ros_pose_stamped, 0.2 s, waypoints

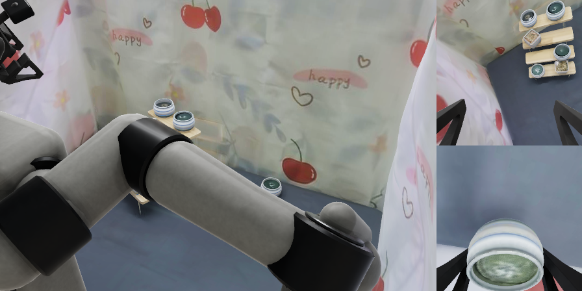R 334 -429 80, 4 -13 -99, 95 30 0, 63. L 272 257 492, 76 2 -65, -31 -86 -39, 89. Camera -208 -458 818, 71 39 -58, 48 -88 0
right_pose: {position: {x: 0.3343, y: -0.4290, z: 0.0798}, orientation: {x: 0.589, y: 0.805, z: -0.041, w: 0.057}}
right_gripper: {position: 0.0635}
left_pose: {position: {x: 0.2715, y: 0.2566, z: 0.4921}, orientation: {x: -0.879, y: 0.232, z: -0.400, w: 0.119}}
left_gripper: {position: 0.0890}

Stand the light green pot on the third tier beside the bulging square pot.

right_pose: {position: {x: 0.3457, y: -0.3713, z: 0.1062}, orientation: {x: 0.553, y: 0.830, z: -0.037, w: 0.058}}
right_gripper: {position: 0.0221}
left_gripper: {position: 0.0897}
